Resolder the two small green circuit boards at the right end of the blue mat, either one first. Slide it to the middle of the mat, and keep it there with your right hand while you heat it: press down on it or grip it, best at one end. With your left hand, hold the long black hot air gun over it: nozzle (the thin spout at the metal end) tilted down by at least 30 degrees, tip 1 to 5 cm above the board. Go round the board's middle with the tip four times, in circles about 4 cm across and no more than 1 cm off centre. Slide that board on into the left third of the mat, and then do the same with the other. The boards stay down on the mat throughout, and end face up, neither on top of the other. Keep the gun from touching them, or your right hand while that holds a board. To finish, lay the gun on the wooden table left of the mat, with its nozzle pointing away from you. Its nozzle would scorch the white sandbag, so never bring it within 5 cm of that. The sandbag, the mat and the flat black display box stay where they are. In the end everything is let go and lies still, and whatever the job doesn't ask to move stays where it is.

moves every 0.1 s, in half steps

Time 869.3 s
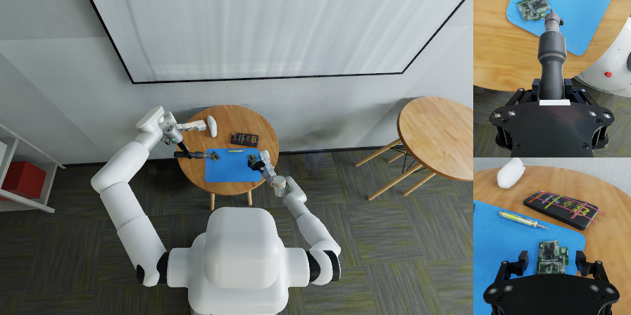C564 R532795395462550578410500456061e595745274 L448762383523597494456516588031e409672314

R504520498
R503524497
R498520496
R499514498
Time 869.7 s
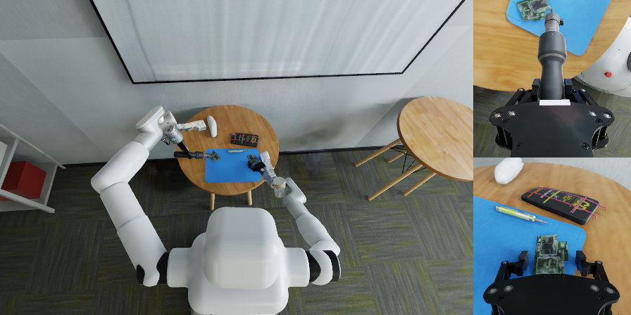C564 R533798395462550578410500456061e594745273 L448762383523597494456516588031e409672314

R499510498
R499506498500500500468
R499506498500500500468
R502506499499500498477
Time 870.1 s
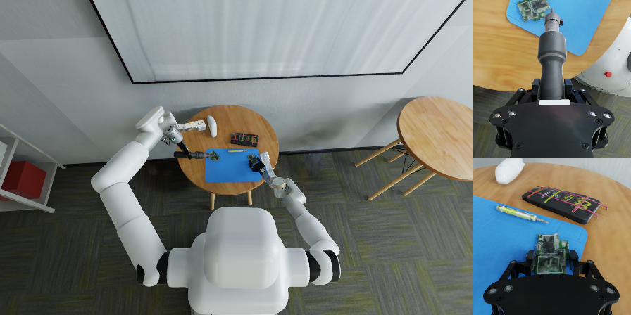C564 R532799395462549578410500456044e594745274 L448762383523597494456516588031e409672314

R502506499499500498486
R502506499499500498486
R502506499499500498486
R502500499494500496490
R502496499491500495490
R502494499
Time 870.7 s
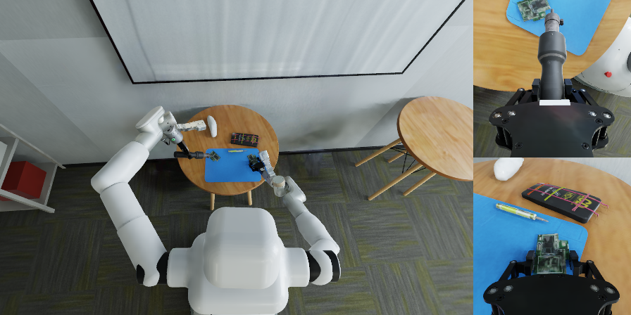C564 R532798395463553576410500456044e594745274 L448762383523597494456516588031e409672314

R502496499
hold
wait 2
R488498497500496500490 L510502498
R477498493500490500490 L521504497
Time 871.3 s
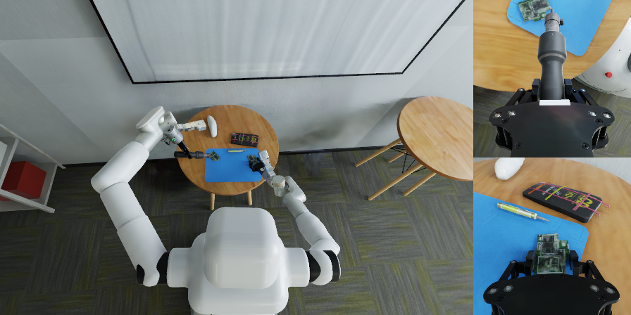C564 R531798394461553575411500454044e594745275 L448762383523597494456516588031e410673314

R462498489500484500490 L540508495
R455498488500482500490 L552510494
R448500487499480498490 L563514493
R442500485499478498490 L568516495
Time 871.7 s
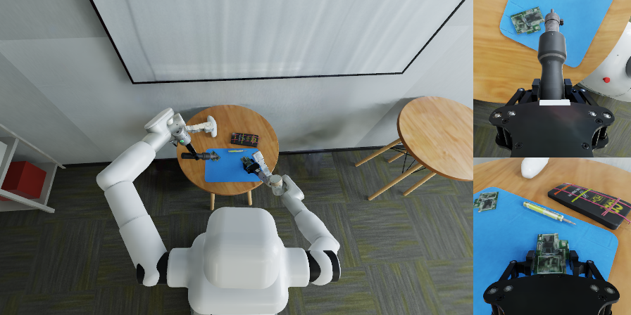C564 R522798391452554569418500443044e594744277 L458764382522597494455515588031e413674316

R438498485500476500490 L566520496
R438498485500476500490 L563522497
R443498487500478500490 L553524500
R448498487500480500490 L546524503
